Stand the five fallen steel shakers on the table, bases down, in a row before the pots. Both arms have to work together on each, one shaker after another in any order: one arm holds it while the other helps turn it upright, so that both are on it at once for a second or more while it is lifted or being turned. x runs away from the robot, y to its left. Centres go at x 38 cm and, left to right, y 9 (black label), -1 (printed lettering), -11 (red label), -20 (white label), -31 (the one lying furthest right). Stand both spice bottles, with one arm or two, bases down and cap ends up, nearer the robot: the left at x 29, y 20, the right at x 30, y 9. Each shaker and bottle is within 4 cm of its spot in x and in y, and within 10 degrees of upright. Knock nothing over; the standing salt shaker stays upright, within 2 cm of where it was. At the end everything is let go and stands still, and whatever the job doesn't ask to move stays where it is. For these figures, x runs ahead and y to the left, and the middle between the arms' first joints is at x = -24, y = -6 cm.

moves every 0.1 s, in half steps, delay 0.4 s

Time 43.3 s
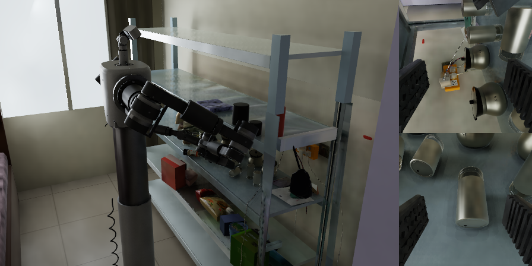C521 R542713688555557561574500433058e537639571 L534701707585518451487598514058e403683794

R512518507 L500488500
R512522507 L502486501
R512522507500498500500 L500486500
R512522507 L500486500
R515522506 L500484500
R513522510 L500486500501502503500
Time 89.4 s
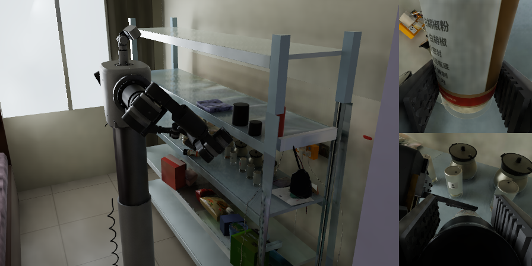C521 R514693745551545574583499444040e510658611 L517709746575527440437556446038e376687795

R503494503504498500500 L499490493463494522490
R503494503503498499500 L499490493465492523490
R500498500501498498490 L501492498480494513514
L504492501491498505513e500504489
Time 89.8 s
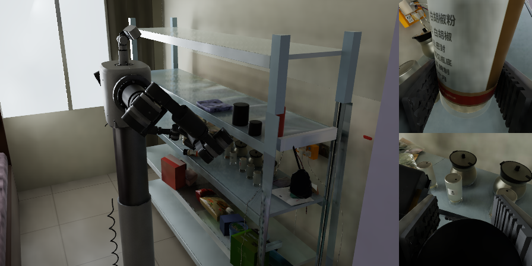C521 R515691746551542575583499445040e510658610 L515708744574523437433533433039e376687793

R498504499 L496492509e493502495
L488494514
L482494519
L479494520
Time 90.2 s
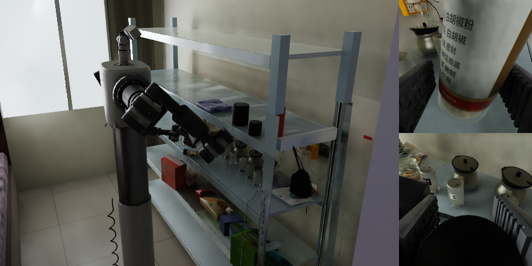C521 R515690746550540577584499446040e511658610 L515707743574520436433512427051e375688792

R506510500499502502490 L478498522502496505500
R513518501499506504490e485514500 L477502521503492510500
R514520502497506501490e481514503 L475506518504492510500
R513522501497506501490 L476510516506492511500
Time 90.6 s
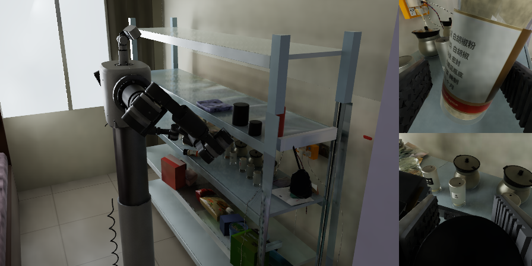C521 R514690746549540577585500447040e510658610 L513705745574519435433511427053e373688792

R513522501497506503490 L476512516506494511505
R512520503499506504490 L477512514504494512505
R512520503499506502490 L477512514504492512500
R511522500497504501490 L477514514506492511500
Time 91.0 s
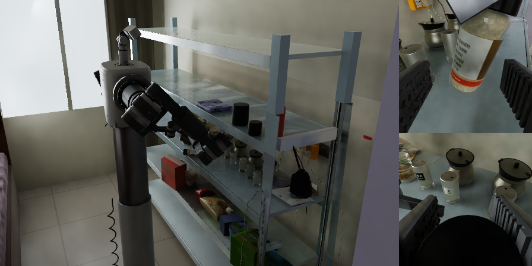C521 R517694745551542575582499443040e509660610 L509705749576525440437508423053e368686797

R510522502497504503490 L478514513506494511500
R512520503497506503490 L480514511506494511500
R510520502497508501490 L480514513506494511500
R510520502499508502490 L480512513504494510500
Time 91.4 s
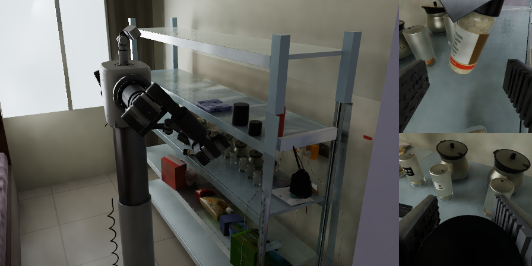C521 R520699746554544572580499440040e506661611 L504708752576534445440505420058e364683802

R508522501499506504490 L480514511504492510500
R511522500497508503490 L480514511506492511500
R508522501495510502490 L479512509506494511500
R506524502494512504490 L481512510504494510500
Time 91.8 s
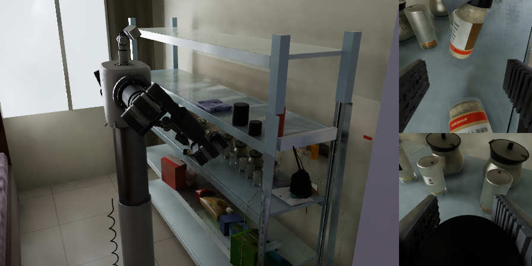C521 R523703746557546568577499436040e504662613 L500711755576543450444503417058e360680805

R501520503498508506505 L481512510504492510500
R497516501 L481512510504492512500
R497516497e486512497 L483512510504494510500
R497516497e486512497 L483510510504494510500
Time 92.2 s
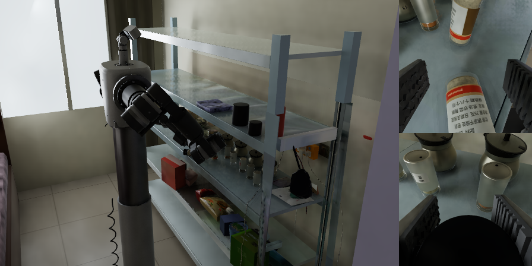C521 R525706747560548564573499432040e501662616 L496714757574551456448502414058e358679807

R497516497499500502518 L482510508504492512500
R499510497500500500518 L484508509504492510500e492514471
R494498493500500500507 L486506507505494509500e493520463
R489490489 L487504501503494510500
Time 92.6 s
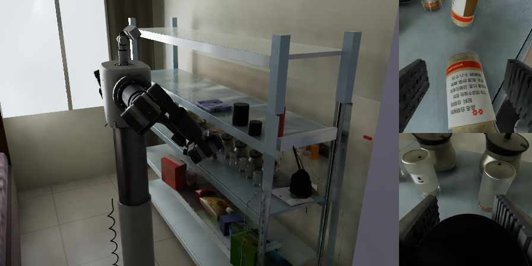C521 R524707748560549563572500431040e498663618 L492717759572559462453500412058e356678807

R491490490 L491500501501496507500
R488490487 L490492504501494507500e497518464
R485486483 L484488509504492510500e497524454
R483486483 L483484506502492512500
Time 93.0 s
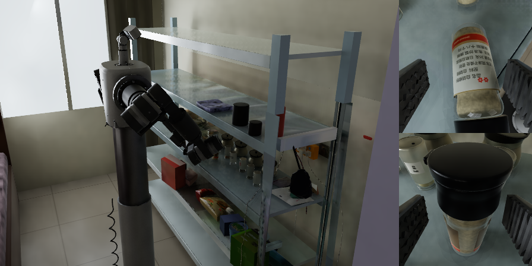C521 R524710746560550562571500430058e498664617 L488720762568566469458500409058e355680803

R483486483 L484482507503494510500
R483486484 L483482510504494510500e507518460
R483486483 L483482510504492510500e509526445
R491490490 L493488497500494504500
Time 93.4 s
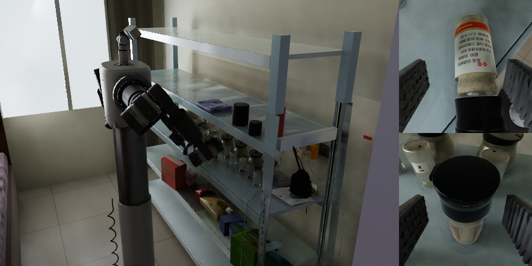C521 R521707743560550562571500430058e499665615 L485719764564572473462500407058e355683797

Re493508497 L500496496
Re491506501
hold
hold
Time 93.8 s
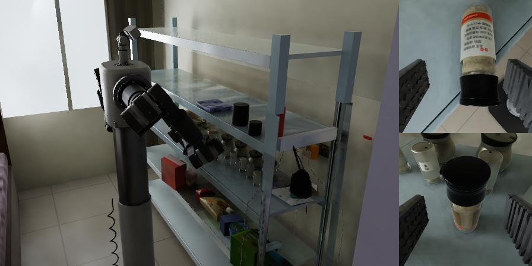C521 R517704740560550562572500430058e499666612 L481716766560577479467500406058e356686792

hold
L501504492
L503508482
L507514481e510522442
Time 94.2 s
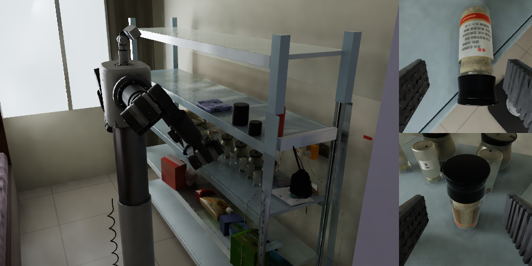C521 R517705739560551562572500430058e498667612 L481715765560578479467500406058e357687790

L510518485499500502500e513526425
L511520483
L513518488
L512520492e516514450
L512520492501500503500e517516442
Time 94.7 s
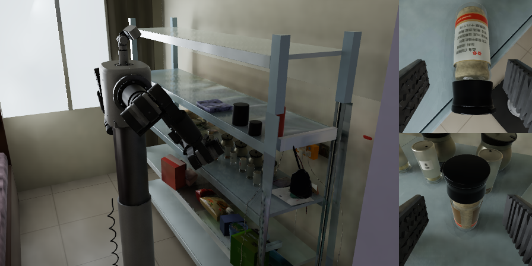C521 R517705739560551562572500430058e498667612 L482717763560578480467501406058e358689785

L514520486
L516518491
L510514496
L506510496e508506469
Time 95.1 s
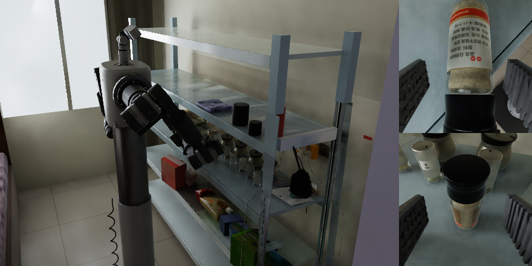C521 R517705739560551562572500430058e498667612 L485722762559578480467500406058e360691776

L503504499500500500469e506506468
L501502496497500501469
L501500498500500500484
L500500500500500500489
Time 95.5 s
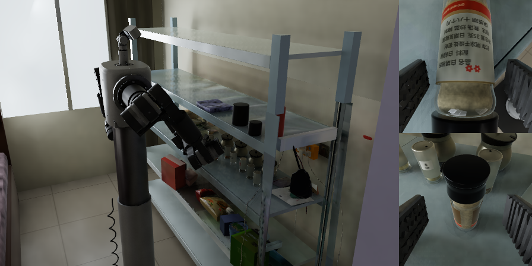C521 R517705739560551562572500430058e498667612 L487725761558579480467500406058e362693771

L502490501499502497489
L504480501499502497489
L507478503498504495490
L513476505497506492490
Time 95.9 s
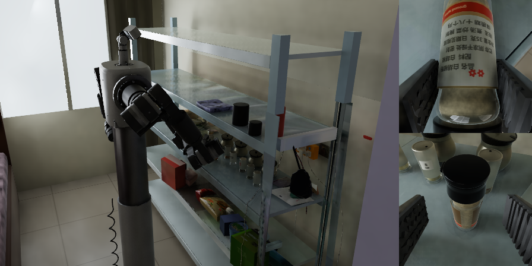C521 R517705739560551562572500430058e498667612 L487725760558579479467499405039e363693768

L513480510499506493490e510500502
L515482510499506493490e510500502
L519484507494504493490
L518484509495506491490
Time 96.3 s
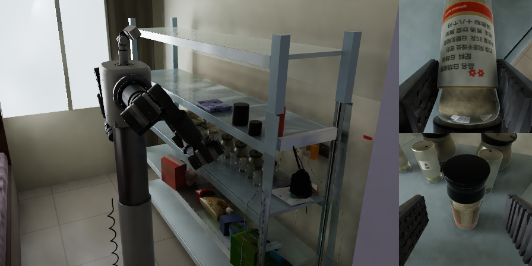C521 R517705739560551562572500430058e498667612 L489722759560576476464498407039e364693768

L520484510497506490490
L520486510497506492490
L520486510495508491490
L519486512495508491490
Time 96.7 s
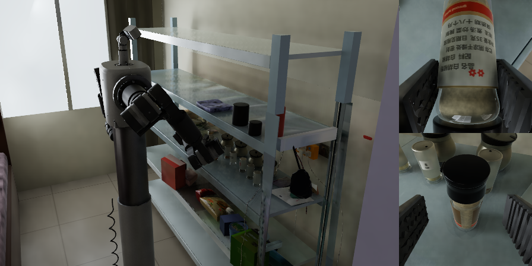C521 R517705739560551562572500430058e498667612 L492718761563572471460498408039e365693770

L519486512497506492490
L520484510496506490490
L520484510496508490490
L517486511496508490490
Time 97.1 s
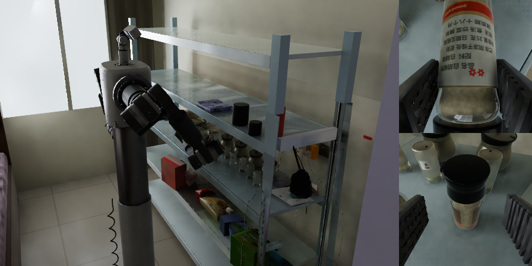C521 R517705739560551562572500430058e498667612 L496715762566567465455498411039e367693772

L510490506499504493490
L503498503
hold
hold
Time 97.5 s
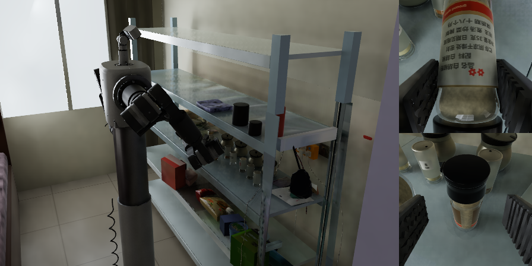C521 R517705739560551562572500430058e498667612 L500712764568561459450499414039e370693774

hold
L500498500514512493490
L500500500528526483490
L499500502540536475490
L499500502551544471490
L499502504559550466490
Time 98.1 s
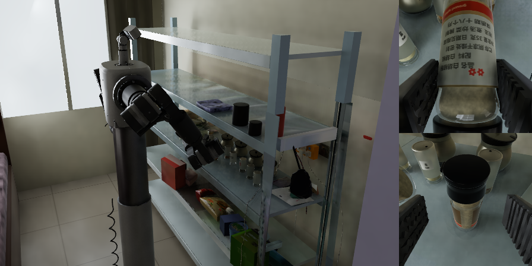C521 R517705739560551562572500430058e498667612 L501711765569559459447502415039e370692776

L499502504563554461490
L497502503565556461490
L499502504568558460490
L500500504568558460490
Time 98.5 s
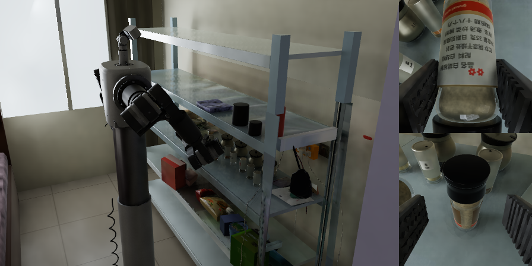C521 R517705739560551562572500430058e498667612 L501711764569559458430540441039e368690783

L498500506568558460490
L499500504568558459490
L500500504568556459490
L499502504564554463490
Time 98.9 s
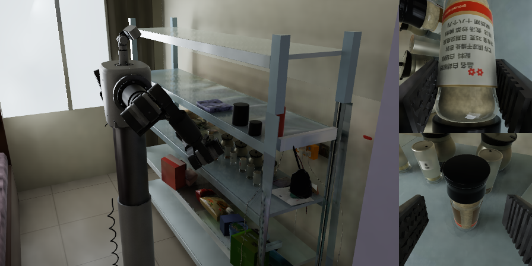C521 R517705739560551562572500430058e498667612 L501711764569559458436577502039e366687793

L499500504561552466490
L500498504551542471490
L501500503540536475490
L511502504530518484490
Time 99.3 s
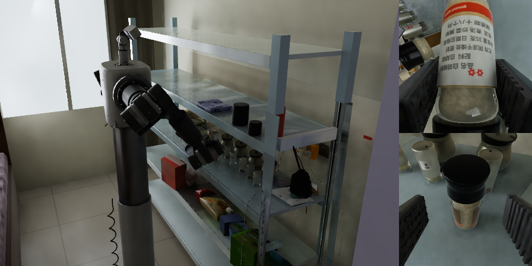C521 R517705739560551562572500430058e498667612 L501711764569559458476573564039e366682803

L520502508522502494490
L524500505519500495490
L526498506520498493490
L525500503520498493490
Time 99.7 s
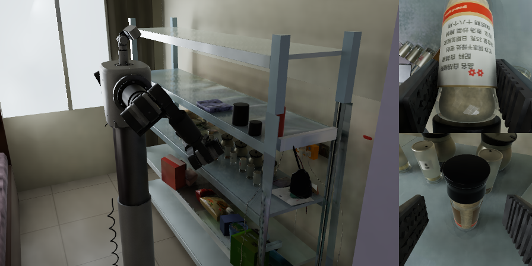C521 R517705739560551562572500430058e498667612 L501711765569559459512547588039e367679809

L523500503522498494490
L525502503525498493490
L523502501527498491490
L517506500530498490490
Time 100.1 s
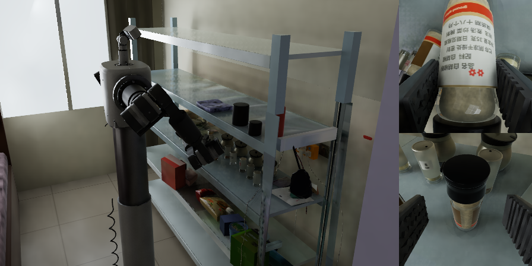C521 R517705739560551562572500430058e498667612 L505712768572562470512531594039e370679809

L512506498532498491490
L505508493517500496506
L501508492
L500508500e496506490
